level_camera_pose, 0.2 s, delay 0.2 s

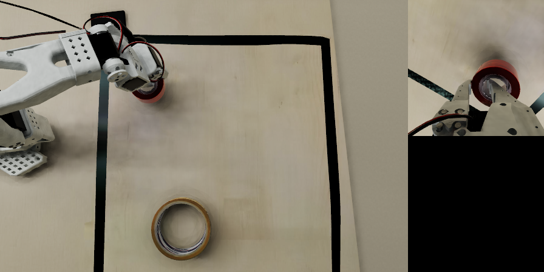R -74 508 170, 23 97 10, -88 25 -41, 17. Camera 559, 0 99 14, 100 0 0
R482627292523597510412525459017

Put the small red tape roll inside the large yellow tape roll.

R484622282523597506407524474000
